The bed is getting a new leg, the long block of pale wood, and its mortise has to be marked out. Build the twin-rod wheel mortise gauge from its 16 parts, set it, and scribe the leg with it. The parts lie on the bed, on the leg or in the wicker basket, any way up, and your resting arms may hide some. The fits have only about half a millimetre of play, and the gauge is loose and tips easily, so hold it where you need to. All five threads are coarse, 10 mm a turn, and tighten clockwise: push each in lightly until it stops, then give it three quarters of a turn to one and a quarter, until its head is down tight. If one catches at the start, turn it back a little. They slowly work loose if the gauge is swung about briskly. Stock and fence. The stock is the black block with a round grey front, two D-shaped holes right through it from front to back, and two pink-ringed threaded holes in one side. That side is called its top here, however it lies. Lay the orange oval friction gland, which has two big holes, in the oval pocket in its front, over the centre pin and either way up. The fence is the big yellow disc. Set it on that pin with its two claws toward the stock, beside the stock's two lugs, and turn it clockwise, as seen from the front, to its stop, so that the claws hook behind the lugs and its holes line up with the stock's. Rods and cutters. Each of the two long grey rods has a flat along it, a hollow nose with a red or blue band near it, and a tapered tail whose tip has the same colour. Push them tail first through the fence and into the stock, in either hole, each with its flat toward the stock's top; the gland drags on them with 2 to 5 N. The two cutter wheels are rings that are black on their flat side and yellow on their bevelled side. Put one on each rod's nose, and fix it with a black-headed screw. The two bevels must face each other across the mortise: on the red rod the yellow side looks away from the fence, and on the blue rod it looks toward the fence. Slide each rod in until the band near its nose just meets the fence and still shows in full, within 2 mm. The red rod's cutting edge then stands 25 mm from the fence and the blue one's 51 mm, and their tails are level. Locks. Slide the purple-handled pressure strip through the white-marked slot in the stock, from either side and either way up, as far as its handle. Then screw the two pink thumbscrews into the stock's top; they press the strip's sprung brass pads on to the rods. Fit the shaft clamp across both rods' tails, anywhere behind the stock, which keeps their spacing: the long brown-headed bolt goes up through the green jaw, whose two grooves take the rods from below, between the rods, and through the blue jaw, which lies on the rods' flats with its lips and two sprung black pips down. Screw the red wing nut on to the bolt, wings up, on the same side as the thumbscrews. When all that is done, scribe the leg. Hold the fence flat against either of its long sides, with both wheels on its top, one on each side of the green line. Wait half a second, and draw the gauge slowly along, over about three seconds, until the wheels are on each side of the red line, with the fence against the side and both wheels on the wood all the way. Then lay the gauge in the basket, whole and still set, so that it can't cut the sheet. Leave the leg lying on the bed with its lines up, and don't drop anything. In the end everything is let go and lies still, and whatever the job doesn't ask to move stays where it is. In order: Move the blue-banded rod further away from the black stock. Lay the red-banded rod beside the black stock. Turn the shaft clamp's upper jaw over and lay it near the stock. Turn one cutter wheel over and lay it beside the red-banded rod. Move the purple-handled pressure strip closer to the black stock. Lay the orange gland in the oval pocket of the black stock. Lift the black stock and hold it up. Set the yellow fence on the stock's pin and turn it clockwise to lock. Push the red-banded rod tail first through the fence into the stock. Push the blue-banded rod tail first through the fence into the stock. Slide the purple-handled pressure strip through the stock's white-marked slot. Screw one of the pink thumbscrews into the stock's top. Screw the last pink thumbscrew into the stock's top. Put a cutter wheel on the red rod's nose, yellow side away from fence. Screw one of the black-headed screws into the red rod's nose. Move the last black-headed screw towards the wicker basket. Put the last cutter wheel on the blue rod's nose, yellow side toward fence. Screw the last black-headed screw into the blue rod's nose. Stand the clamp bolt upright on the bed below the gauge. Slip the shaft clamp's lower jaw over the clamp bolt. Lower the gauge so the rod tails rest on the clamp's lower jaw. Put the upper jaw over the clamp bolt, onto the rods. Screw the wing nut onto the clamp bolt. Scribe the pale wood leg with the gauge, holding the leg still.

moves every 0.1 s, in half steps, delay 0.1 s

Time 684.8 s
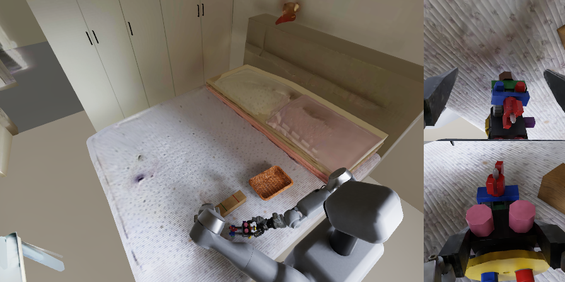C548 R549848380415553503502497600064e684763412 L509843375520598507499493600087e494695317

R478450562504522509490e511508490 L478502524502486489500
R478454562502526508490 L477504526503486492500
R476456561500528507490 L479504529503484492500
R475458548500522507490 L481504526501486491500
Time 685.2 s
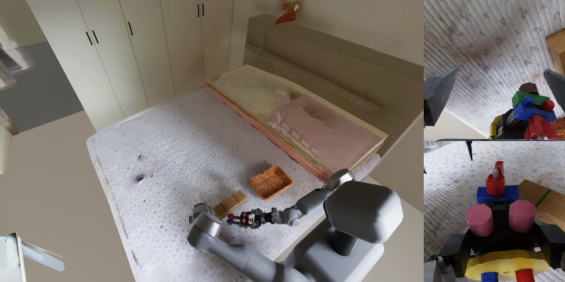C548 R545841394415549520520495598064e685764411 L506844379526596511488492599087e492699316

R473458549500524507490 L481506530502486489500
R475460558501530506490 L480508535503484488500
R477466540501522506490 L484506525503488492500
R479472534500522504490e478532486 L487508532501486491500
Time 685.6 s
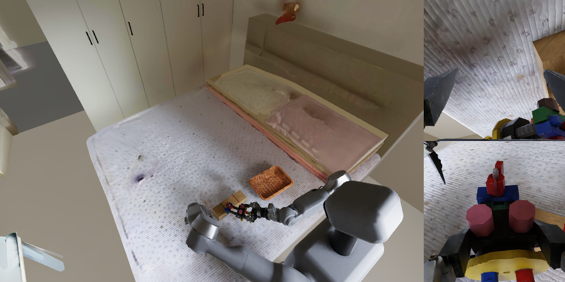C548 R542835405419547536538495592064e681768411 L502845384532594515477493597087e491706316

R482478548498532503490e469542482 L492510542501482487500
R478480550495538504490 L488516549503480488500
R477486544494536501490 L490516550504480486500
R478498531496536500490 L496518554502480485500
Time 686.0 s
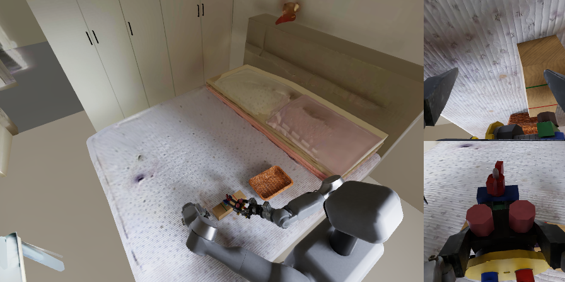C548 R540832414430547553559497581064e674775408 L500848391538590521463494593087e490713317

R480506528494536498490 L498522556501480487500
R477518509492532497490 L504522557503482488500
R476518504495528497490e437554453 L505520548502486489500
R478518498494522498490e449548454 L506516539501488491500
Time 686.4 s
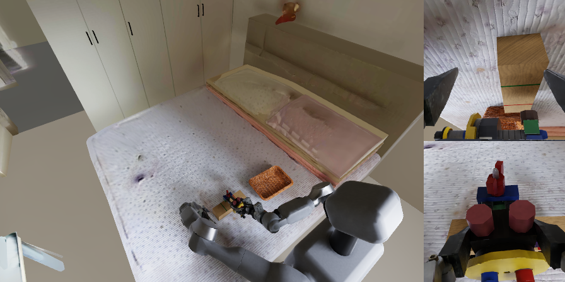C548 R537835419446552567577498564064e662784402 L501852401544585527450498587087e491724321

R488508500496512500490 L506510535502490494500
R495498504 L506508528502494497500
R498494506 L507506523502496497500
R498494503e506512487 L507504519500496496500
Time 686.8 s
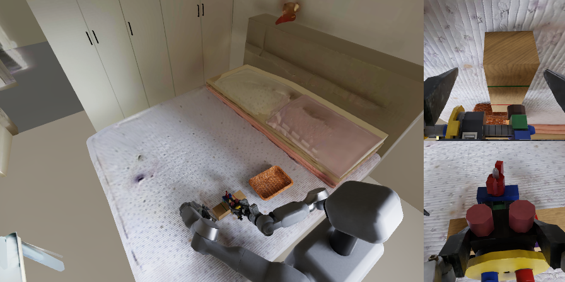C548 R535838418452554569581498558064e656790397 L502855407546583531445499584087e492730323

R498494503e506514483 L506504516
L505502518501496498500
L506502516
L506502516501496498500
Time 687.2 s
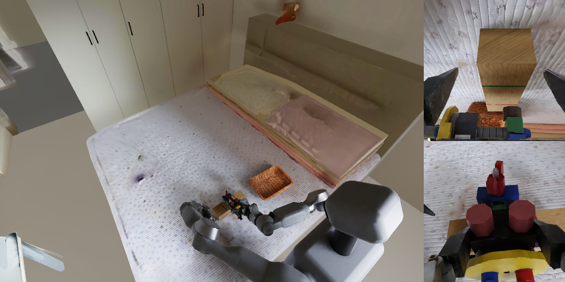C548 R535838419452554569582499558064e657791395 L502856409546583532443500582087e493732324

L506502516
Re506514483 L504500512
Re508512484 L502498508
L503496507
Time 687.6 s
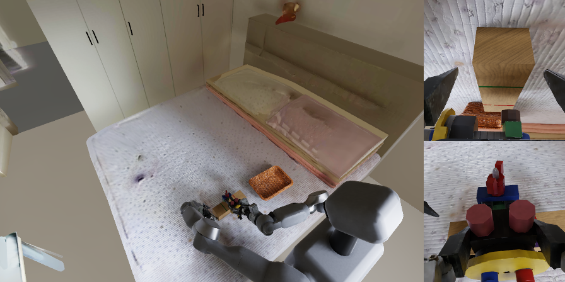C548 R535837419452553569582498558064e657792394 L503857411546582533442500581087e494733325

L504496505
L504496505
L504496505
L504496505
L503498502
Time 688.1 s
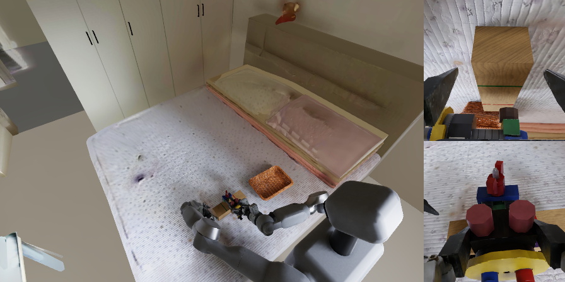C548 R535837419452554569582499558064e657793394 L503857411546582533442500581087e494733325

hold
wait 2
R473502516 L504510505
R449502532500498500490 L510520511
R446498541 L512524510
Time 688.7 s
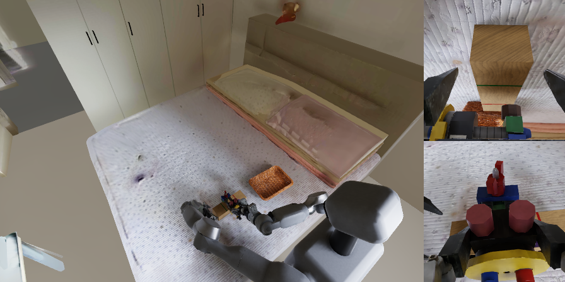C548 R531838420451554568581499559064e655793393 L504858412546582533442500581087e495734326

R448498548e462502497 L511524509
R445504550e458502495 L509526513
R448504548 L510524514
R451504552 L512524510
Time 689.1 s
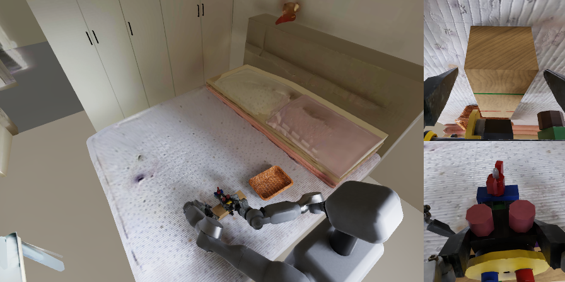C548 R520839428451554568581499559064e646793393 L506863414546582533442500581087e497739328

R449506555 L511524509
R458504547 L510520506e509530501
R466508542 L503510502501500498468e503520495
R466514542 L499502502501498498468
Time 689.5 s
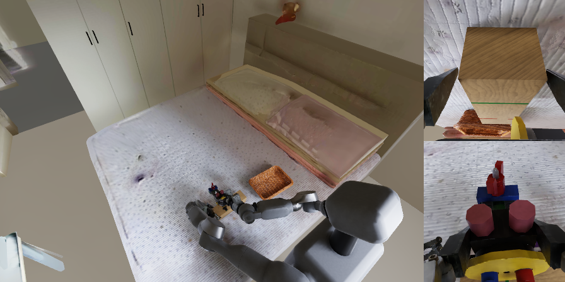C548 R511840436451554568581499559064e638791394 L509867416547582533442500582083e499743330

R476520537 L492502497500498500477
R485522531 L494502498500500500480
R495528516 L494502498500500500480
R500528507 L492502497499500502480
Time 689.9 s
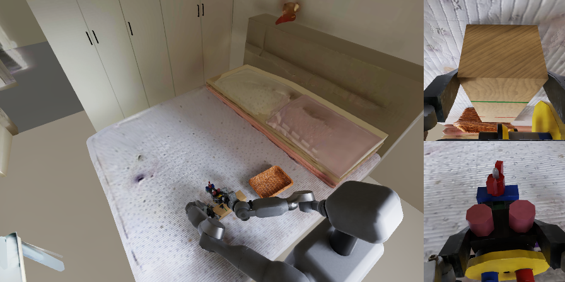C548 R506845442451554568581499559064e633790394 L509866416547581533442501581076e499744329

R501518503e499492509 L495502497
R505518496e502494508 L495502497
R506510499 L495502497
R508510503 L497502498
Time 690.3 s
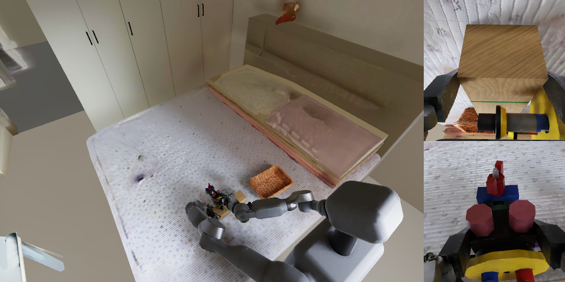C548 R506849441451554568581499559064e632789393 L509866416547582533442501582076e499744329

R510512499 L497502498e496508491
R511514498 L497502498e496508491
R510512499
R507508500e505494510
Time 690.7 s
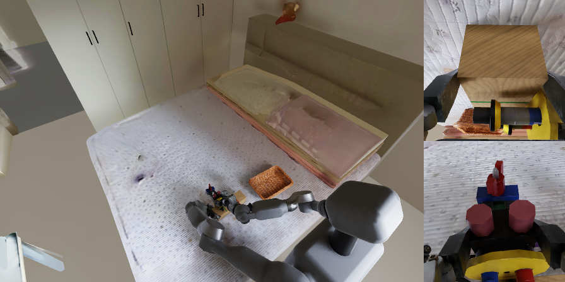C548 R507850440451554568581499559064e632790393 L509867416547582533442500582076e499745329

R507506500e504492512
R507504500
R508506498
R507506500
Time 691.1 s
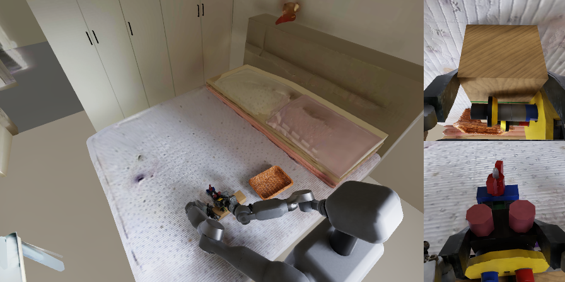C548 R507851439451553569581499559064e633789394 L509867416547582533442500582076e499745328

R507508500
R507508500
R506506502
R506506502
R507508500
R507506500
R504506500
R504506500
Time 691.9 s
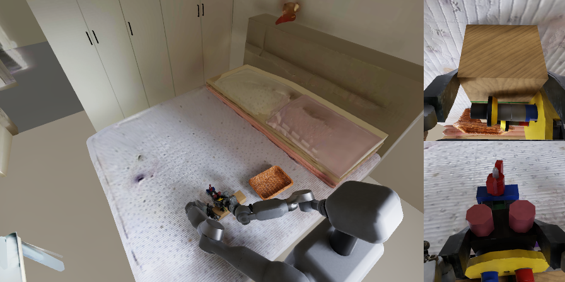C548 R507851439451553569581499559064e633789394 L509866416547582533442500582076e499745328

R504506500
R504510500
R503512502498500499490
R503510502
R505508503
R504508500
R504508500
R504508500
R504508500
R504506500
R504506500
R504506500
R503506502
R503506502
R504504500
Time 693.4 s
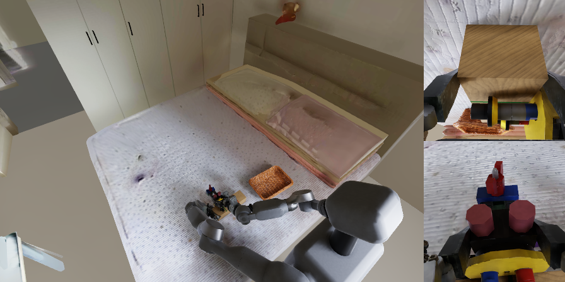C548 R507852439450553568581500559064e633789394 L509866416547582533442500582076e499745328

R504504500
R504504500
R504504500
R504504500
R504504500
R504504500
R504504500
R504504500
R504504500
R504504500
R504504500
R504504500
R504504500
R511504505
R516504508
R520504513
R522506514
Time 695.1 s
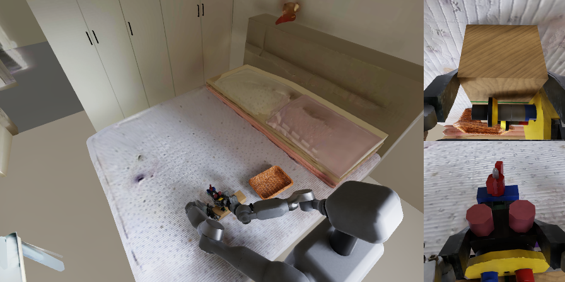C548 R508852440450553568581500559064e634789395 L509866416547582533442500582076e499745328

R523506512
R525504513
R523504512
R523506512
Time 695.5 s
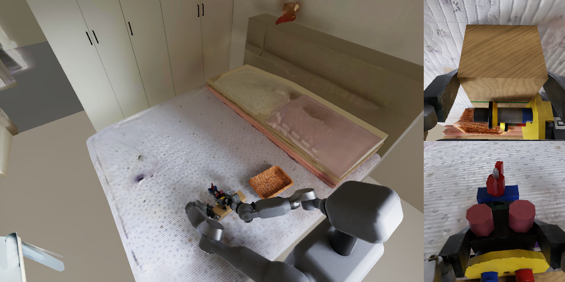C548 R512852443450553568581500559064e637788396 L509866416547582533442500582076e499745328

R521506511
R523506512e515492514
R523506512e516490515
R525504513
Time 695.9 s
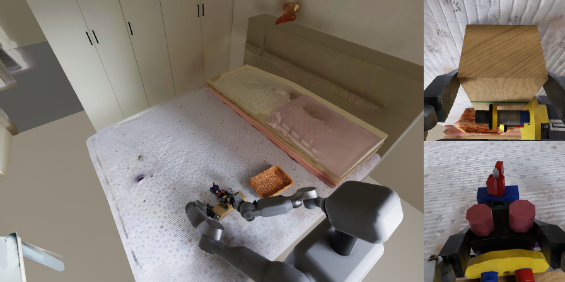C548 R515852445450553568581501559064e640788398 L509866416547582533442500582076e499745328

R524504515
R524506515
R523504512
R523504512
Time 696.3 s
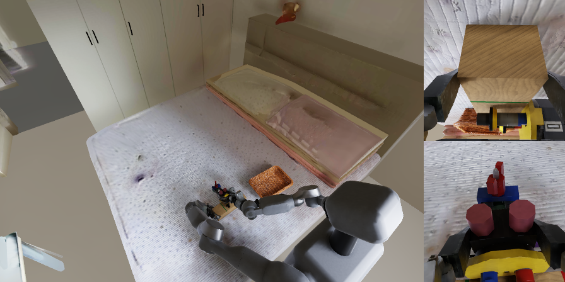C548 R518852447450553568581500559064e643787400 L509866416547582533442500582076e499745328

R521504511
R521506511
R523506512
R523506512
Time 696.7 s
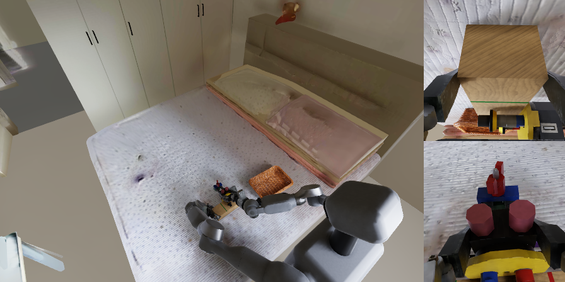C548 R521852449450553568581500559064e646786401 L509866416547582533442500582076e499745328

R525506513
R523504512
R525506513
R523506512
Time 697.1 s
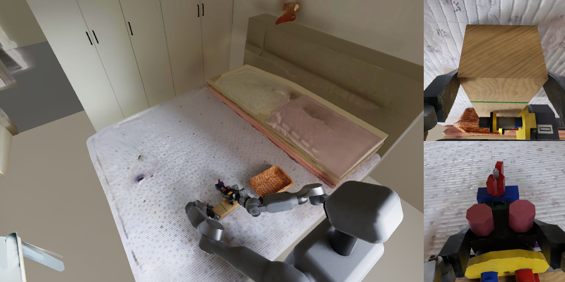C548 R524852451450553568581500559064e649785402 L509866416547582533442500582076e499745328

R523506512
R523504512
R523504512
R521506511
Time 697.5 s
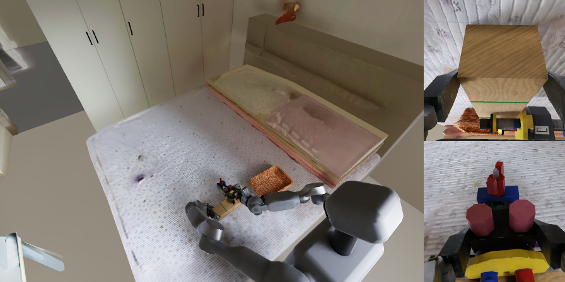C548 R527852454450553568581500559064e652785403 L509867416547582533442500582076e499745328

R516506508
R518504509
R520504510
R518506509
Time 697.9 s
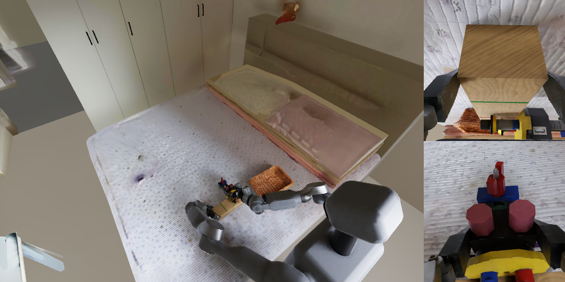C548 R529852455450553568581500559064e654784403 L509867416547582533442500582076e499745328

R512506503
R511504502
R509504501
R507506500
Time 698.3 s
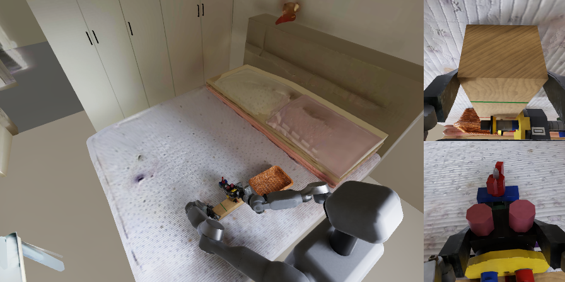C548 R531852456450553568581500559064e655784404 L509867416547582533442500582076e499745328

R507506500
R507504500
R507504500
R507506500
R504502505
R500500507
R499498509
R499496509
R500496507 L498500499500500500514
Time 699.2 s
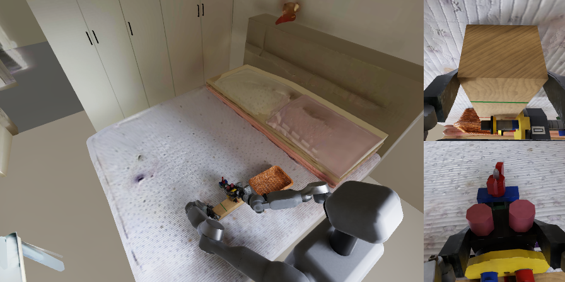C548 R531852456450554568581500559064e655784404 L509867416547582533442500582076e499745328

R500496507 L498500499500500500513
R500496507 L499500502500500500510
R500494507 L507494507
R498494506 L510494506
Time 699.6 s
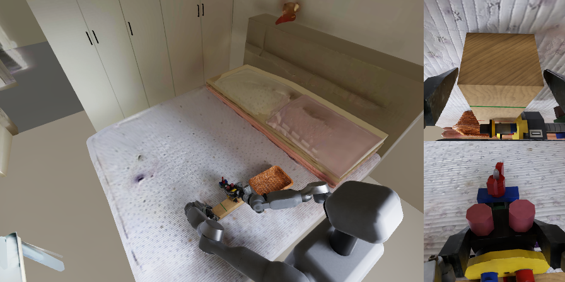C548 R531852456451554568581499559064e655783404 L507867415546582533441501581087e499745328

R500494504 L510496504
R498494503 L507496504
R496496502 L503498502
R499496502
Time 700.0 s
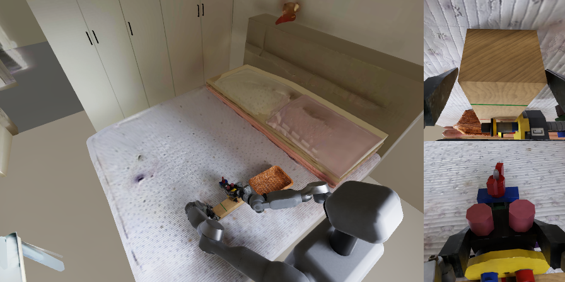C548 R531852457451554568581499559064e655783404 L508867416547582533442501581087e499745328

R497496501
R497496501
R497496501
R498496499
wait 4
R494478506 L490482494
R491458511 L480464487
R495442516 L470458484
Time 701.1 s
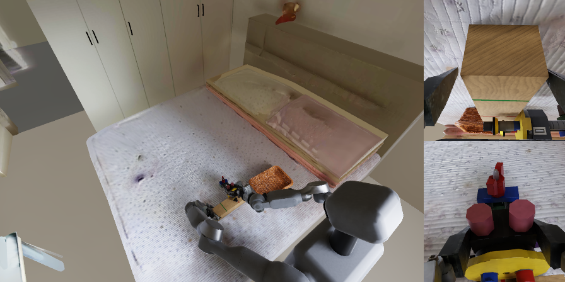C548 R531850458451554568581499559064e655782405 L508864415547582533442501582087e498743327

R501438517 L474462481
R526448514500488500490 L486478484
R548456514500476500490 L492492490
R556470516500480500490 L496500491
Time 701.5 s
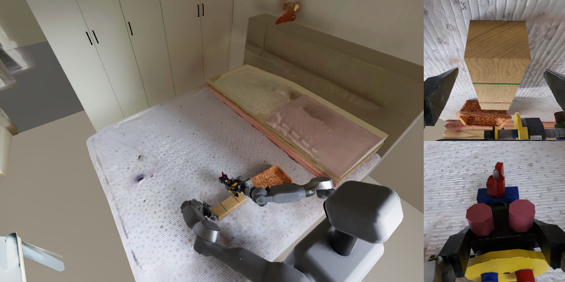C548 R533838460446554565577500564064e662777409 L504857414547582534442500581087e494737324

R561478515502480501490e586464507 L494502491
R561480505500476500490e592458501 L494502494
R571486512501480498490 L496504495
R573490515500478500490 L494504494
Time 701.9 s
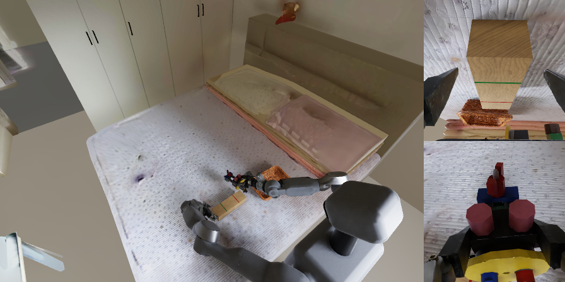C548 R544833462436553555565499576064e680768411 L504857413547582533442500582087e494737324

R574492511500476500490 L494504494
R573496515501480498490 L495504497
R573500515500478500490
R574500514500476500490
